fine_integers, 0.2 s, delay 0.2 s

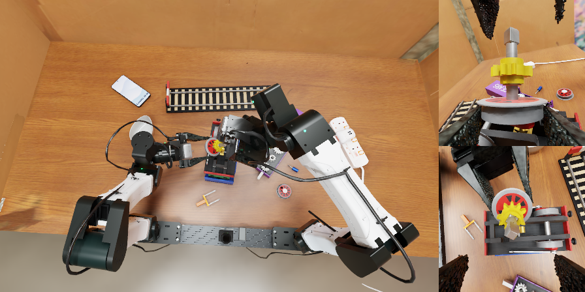R 237 -9 273, 8 53 -84, 99 -16 0, 71. L 248 68 204, 18 -98 -2, -96 -17 -24, 47. Camera 28 31 901, 31 1 -95, 5 -100 1
23731,-941,27309,-20602,-17561,-5995,7068,24804,6780,20404,12447,-13335,15026,4718

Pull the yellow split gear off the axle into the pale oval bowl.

24054,607,27874,-20419,-17223,-6332,7144,24799,6783,20412,12447,-13335,15026,2986
